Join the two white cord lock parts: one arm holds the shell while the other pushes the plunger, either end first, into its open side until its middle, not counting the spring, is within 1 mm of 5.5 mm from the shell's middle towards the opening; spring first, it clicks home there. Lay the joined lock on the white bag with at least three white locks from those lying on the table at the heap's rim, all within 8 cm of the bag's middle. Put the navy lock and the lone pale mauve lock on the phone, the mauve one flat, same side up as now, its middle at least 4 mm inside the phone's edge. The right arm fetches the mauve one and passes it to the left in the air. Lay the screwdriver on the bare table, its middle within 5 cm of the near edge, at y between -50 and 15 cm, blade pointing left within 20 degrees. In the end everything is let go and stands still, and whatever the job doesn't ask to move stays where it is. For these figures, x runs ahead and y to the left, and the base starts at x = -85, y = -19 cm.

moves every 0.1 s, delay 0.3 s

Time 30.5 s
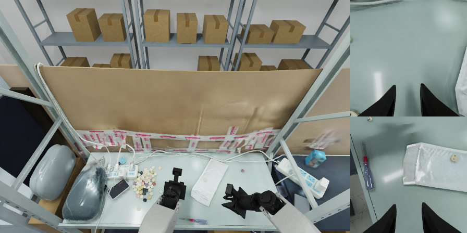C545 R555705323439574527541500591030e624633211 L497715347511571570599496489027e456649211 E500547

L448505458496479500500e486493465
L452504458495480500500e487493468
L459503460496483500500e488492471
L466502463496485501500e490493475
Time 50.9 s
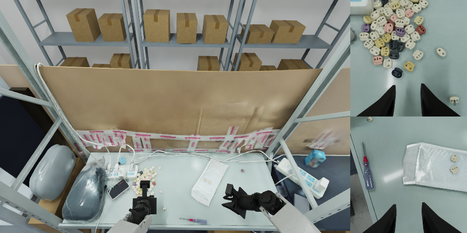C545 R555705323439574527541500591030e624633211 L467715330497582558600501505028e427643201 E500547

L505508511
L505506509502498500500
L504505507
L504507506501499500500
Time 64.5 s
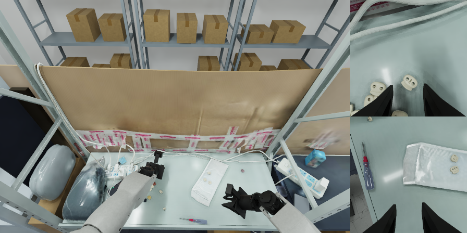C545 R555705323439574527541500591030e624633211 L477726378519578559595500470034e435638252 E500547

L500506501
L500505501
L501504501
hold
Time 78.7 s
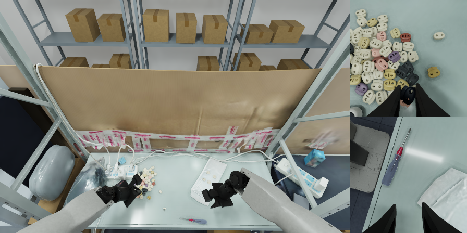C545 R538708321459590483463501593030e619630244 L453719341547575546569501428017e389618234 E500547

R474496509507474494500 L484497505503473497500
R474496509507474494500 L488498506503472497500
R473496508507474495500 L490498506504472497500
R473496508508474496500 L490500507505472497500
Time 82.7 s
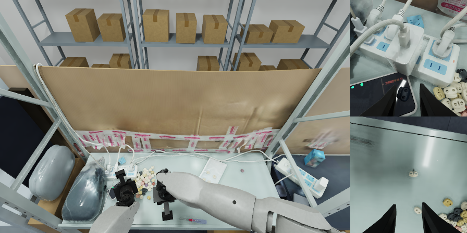C545 R485713325497600499401497484030e579628274 L434715351472560575593499536026e416639216 E500547

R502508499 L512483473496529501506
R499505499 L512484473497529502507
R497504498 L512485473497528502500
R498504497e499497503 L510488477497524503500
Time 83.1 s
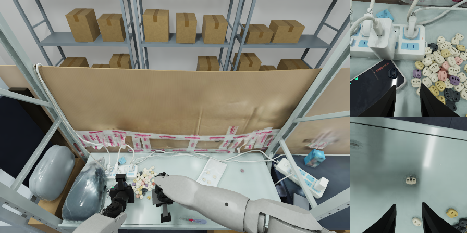C545 R488720326500600499401500486030e575629274 L441710341502564577600498498030e399630210 E500547

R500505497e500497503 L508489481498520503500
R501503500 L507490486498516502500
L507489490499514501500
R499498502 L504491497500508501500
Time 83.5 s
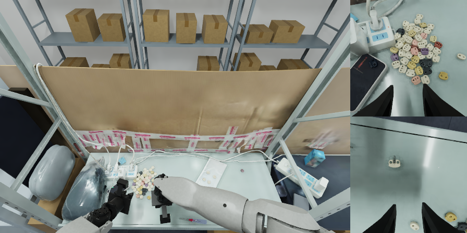C545 R487723323500600499401500484030e575629274 L446707330526568568593500464033e386619210 E500547

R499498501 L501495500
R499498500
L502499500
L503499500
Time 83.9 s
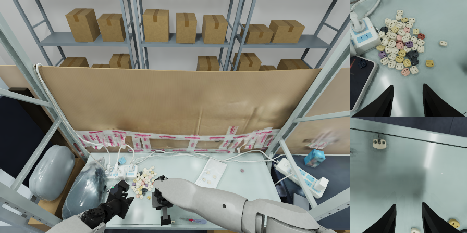C545 R487723324501600499401500485030e575629274 L448704328534569564588500453033e381614211 E500547

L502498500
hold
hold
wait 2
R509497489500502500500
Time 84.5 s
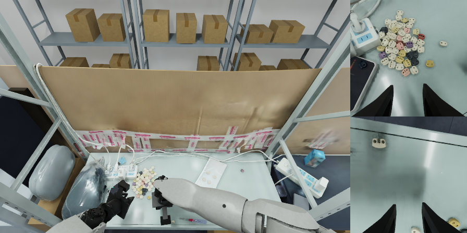C545 R487723324500600499401500485030e576629274 L448704328534569564588500453033e381614211 E500547

R517495479500503500500
R515497482
R522503483500503499500
R521501484500503499500
R517498482
R514499487500502499500
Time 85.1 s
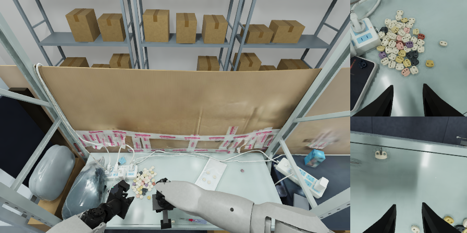C545 R490720319499600500401499489030e581630272 L448704328534569564588500453033e381614211 E500547

R512499490
R510499491
R509500491499501500500
R510500493
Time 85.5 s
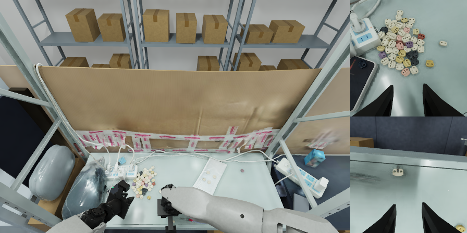C545 R494720314499600501400499491030e587631269 L448704328534569564588500453033e381614211 E500547

R508503495
R505505498
R503505500
R503505500
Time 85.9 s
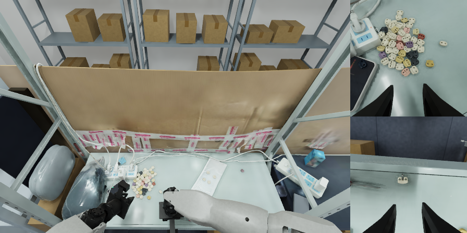C545 R496720311499600500400499492030e590631267 L448704328534569564588500453033e381614211 E500547

R502504499
R502504499
R502503499
hold
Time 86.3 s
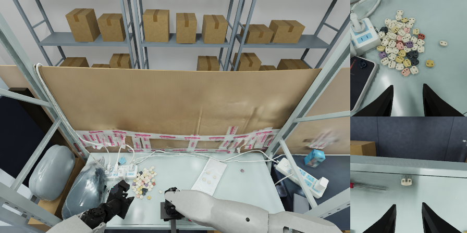C545 R497721311499600499400499493030e590631267 L448704328534569564588500453033e381614211 E500547

hold
hold
R501506497500500500496
R501512496
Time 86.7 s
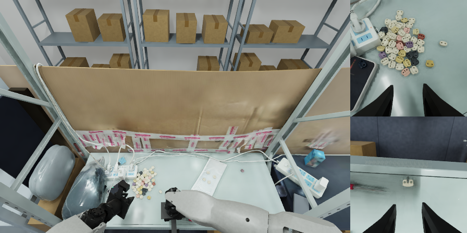C545 R498722312499600500400499493030e590631267 L448704328534569564588500453033e381614211 E500547

R502514495500499499500
R501512495
R500507497
R500505499
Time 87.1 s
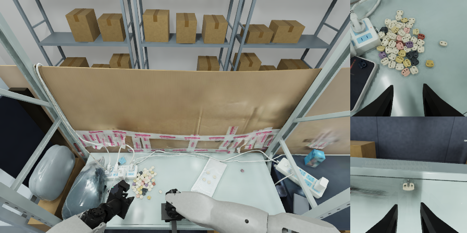C545 R498726311500600500400500493026e589632266 L448704328534569564588500453033e381614211 E500547

R500506500
R500506500
R500505499
R499504499
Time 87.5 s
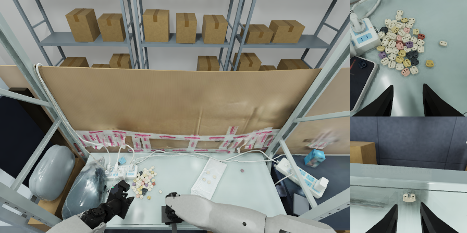C545 R498729310500600500400500492026e588633266 L448704328534569564588500453033e381614211 E500547

R500503500
hold
hold
hold
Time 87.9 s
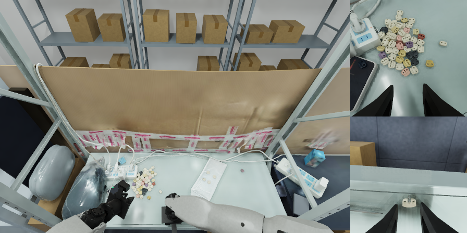C545 R498731310500600500400500493026e587633265 L448704328534569564588500453033e381614211 E500547

R500499500500500500483
R500499500500500500483
R499498499500500501492
R500499498
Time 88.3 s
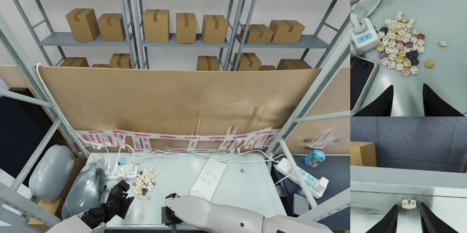C545 R499731310501600500400501492018e587633265 L448704328534569564588500453033e381614211 E500547

hold
hold
R502499499500500500506 L509503503500502500500
R502499499 L519507506500504500500
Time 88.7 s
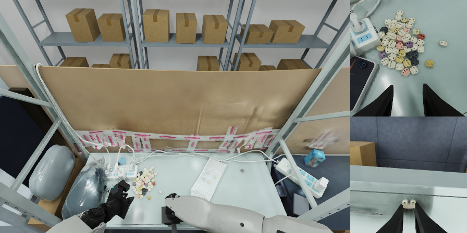C545 R498731310500600500400500492013e587633265 L448704328534569564588500453033e382615212 E500547

R501492500500500503500 L537513513499507499500
R500485501500501505500 L548517517499509499500
R505481507502502512500 L552518520500509500500
R509480513503504518500 L549516522500508500500
R519480520504505522500 L538516520500507500500
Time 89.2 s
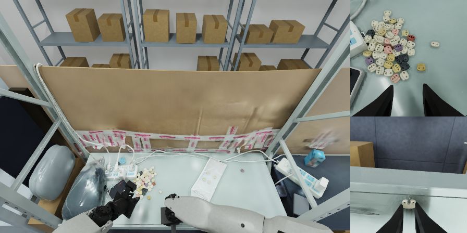C545 R496728309496600500400496491013e591632265 L459710330539571559583500444033e388620216 E500547

R523481523504505524500 L528516517500506500500
R524482524504505525500 L516514513500504500500
R523483523504505525500 L509513510
R521483523503506525500 L502509508
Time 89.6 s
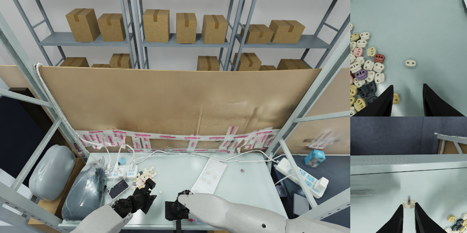C545 R496719315463593505407463495013e604630262 L476717336545571554576500436033e398628225 E500547

R520484522503506525500 L502506505
R520484523504505525500 L504503503
R520485523504505524500 L503503503
R520486524503505524500 L505502503
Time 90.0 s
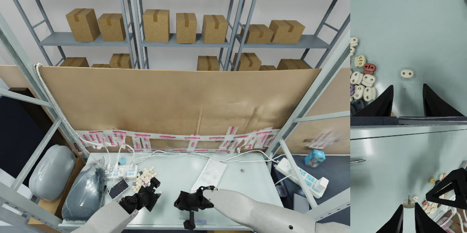C545 R501711325431571513428430499013e616627257 L477722339545572553576501435033e403630229 E500547

R518484525503505525500 L504502503
R517485524503505525500 L502500502
R515486522503505524500
R508488518503504521500
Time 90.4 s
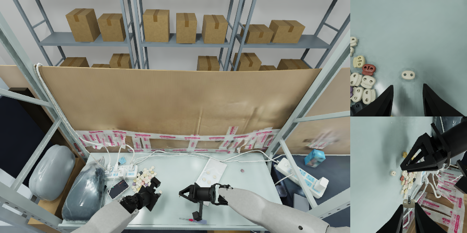C545 R508703335410539521460409498013e619626254 L478723340545572553576500435033e404631230 E500547

R504489515502503518500
R502489512502502515500
R503490512502502513500
R501495508501501507500
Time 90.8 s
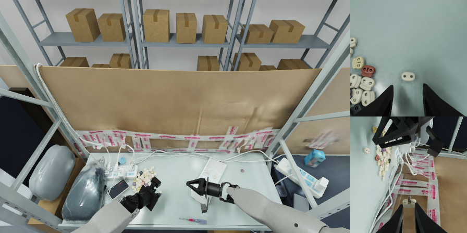C545 R514698343405509528489401496013e615629254 L478723340545572553576500435033e404631230 E500547

R499499504
R499498501
R499497501
R499497501
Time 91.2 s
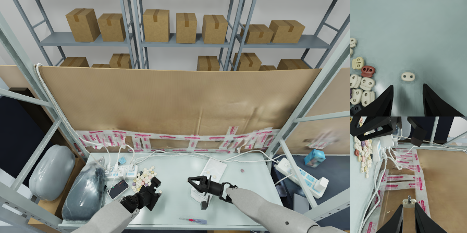C545 R515696345405497531501400494013e610631255 L478723340546571553576500435033e404631230 E500547

R499497501
R499498501
R499498501
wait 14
L504503505500502500500
L507505508
L509505511
L510503509
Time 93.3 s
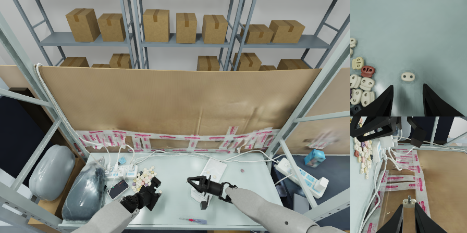C545 R514696345405497530501400494013e610631255 L478724340546571552575500434033e405632231 E500547

L508502505
L504504501
L501506500
L500507500
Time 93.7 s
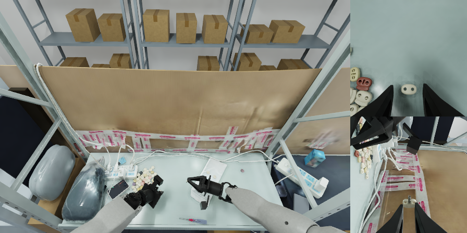C545 R514696345405497530501400494013e610631255 L482726344547571552575500433033e408633234 E500547

L501506500
L502504500
L501502500
hold
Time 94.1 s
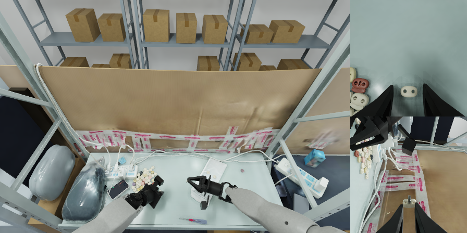C545 R514696345405497530501400494013e610631255 L481729344546571552575500434033e410633234 E500547

hold
hold
hold
L501500499500501500480
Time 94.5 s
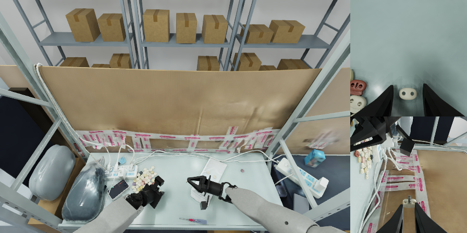C545 R514696345405497530501400494013e610631255 L482729344547571552575500433033e411634235 E500547

L500500499500501500480
L501500498499501500489
L502500498
L502500498
L501499498
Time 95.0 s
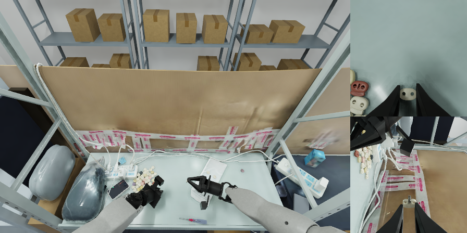C545 R514696345405497530501400494013e610631255 L481729345547571553574501433018e411634235 E500547

L501500498500500499506
L501500498
L501493499499500498500
L501486500498499496500
L500483500495497490500
L501480501493496485500
L498481499490494481500
L498482495488494479500
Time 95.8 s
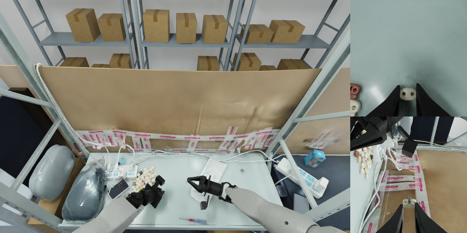C545 R514696345405497530501400494013e610631255 L486725344553569549573491433018e410634235 E500547

L501483492487494478500
Re498503494 L503483492487494478500
Re498503493 L504484492487493478500
L504484493488493478500
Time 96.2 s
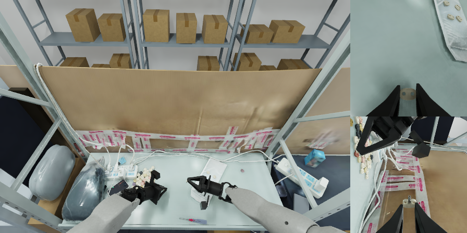C545 R514696345405497530501400494013e610631255 L488717342570557543570459441018e410634232 E500547

R499502495 L506485492488494478500
L509485491487494477500
R499497506 L508485491486494478500
R497498510 L508484492487493478500
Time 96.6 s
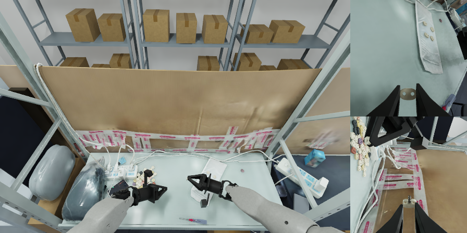C545 R514695346405497530501400494013e609631255 L490710340582540540556429456018e411635229 E500547

R489497509 L508484493488494478500
R483496506 L509486494487494478500
R483496503e488505498 L509489496488495481500
R485497501e489505496 L509489498490495483500
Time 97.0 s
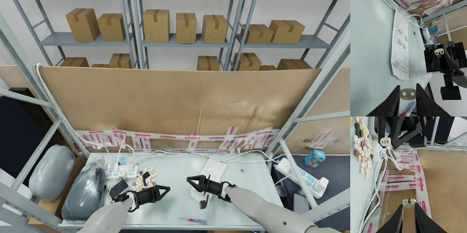C545 R513697347405497530501400495013e607632255 L494702337589519541531408474018e415638225 E500547

R491498498 L507492500492496487500
R496501493 L505493501494496489500
R499502492 L507496505496497493500
R500501494 L509497508498498497500
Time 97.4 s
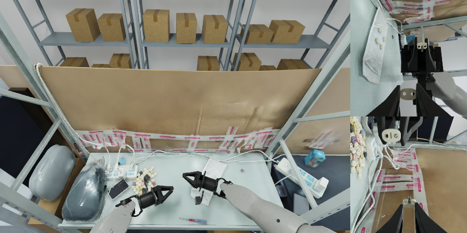C545 R508694350405496531502400493013e604633255 L498698335590502544508401489018e421641223 E500547

R500499496 L509497510
R501499497 L507497510
R502500498 L501497509
R503501500 L498498507
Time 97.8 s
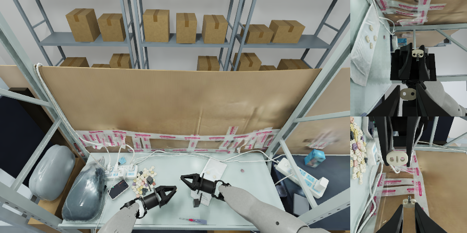C545 R506694347405496530503400494013e604634254 L502698336589498546501400494018e425642222 E500547

R503500500 L496499504
R503499500 L496499503
R503500501 L496499503
R503500500 L496499503
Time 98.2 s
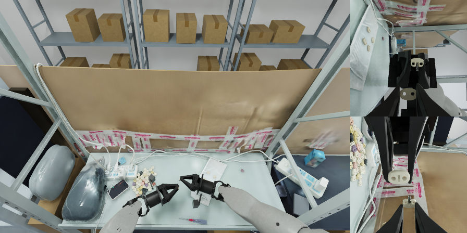C545 R506694346405496530503400494013e604634254 L503697337589498546501400493018e426643223 E500547

L497499502
L498499502
L499498501
L499498501
hold
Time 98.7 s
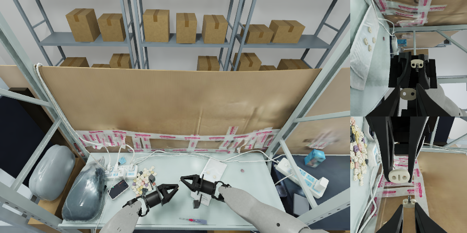C545 R506695346405496530502400494013e604634253 L503697337589498546501400493018e426643223 E500547

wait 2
R499500498
R499502495
R498504493
R498504493
R499503493
R498502494
R499501495
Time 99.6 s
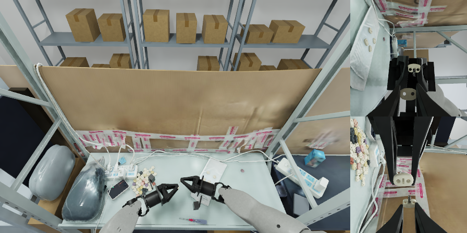C545 R506696344405497530501400494013e604634253 L503697338589498546501400494018e426643223 E500547

R499500497
hold
hold
hold
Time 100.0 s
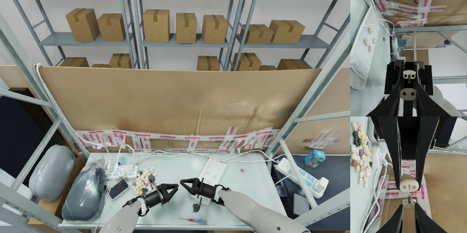C545 R506697343405497530501400494013e604635252 L503697338589498546501400494018e426643223 E500547

R500500499
R499500498
R499500497
R498500496
R498500495
R498500495
R499499495
R499499495
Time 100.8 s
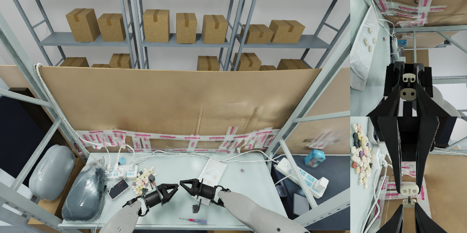C545 R505697342405496530502400494013e604635251 L503697338589498546501400494018e426643223 E500547

R500500496
hold
hold
hold
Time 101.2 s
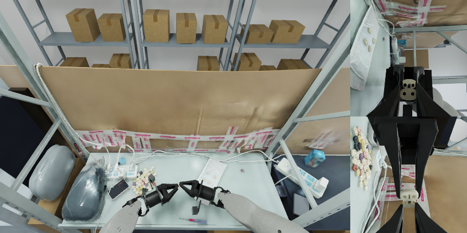C545 R505697340405496530502400494013e605635250 L503697338589498546501400494018e426643223 E500547

R499499497
R498499495
R497500493
R497500492
R498500494
R498499495
R498499496
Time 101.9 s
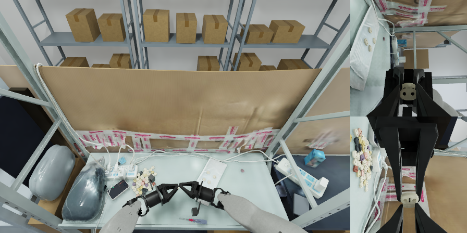C545 R504698339405497531501400493013e605635249 L503698338589498546501400494018e426643223 E500547

R498499497
R498500497
R498500497
R499500497
R499499498
R499499498
R499499498
R499500498499499500514
R499499498500499500511 L499499501
R500499499500500499507 L500499501
